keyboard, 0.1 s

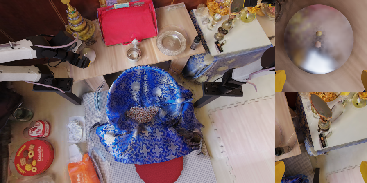R 512 512 562, 2 89 46, 100 0 -3, 94. L -319 764 444, 27 91 31, 87 -9 -49, 94. Camera 816, 0 95 32, 100 0 0

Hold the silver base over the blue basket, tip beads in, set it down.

-
